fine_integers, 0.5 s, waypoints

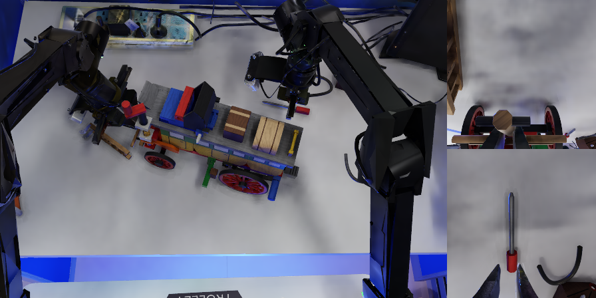R 440 -199 59, 4 -6 -100, 96 -28 6, 16. L 384 126 49, -16 -47 -87, 95 -32 0, 10. Camera -4 10 856, 38 -7 -92, -4 -100 6
43982,-19879,5858,24503,18441,-58,1638,38361,12577,4893,22576,16166,-5989,988

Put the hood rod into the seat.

44016,-20258,1313,24407,18378,-181,1561,38361,12575,4894,22563,16189,-5975,0
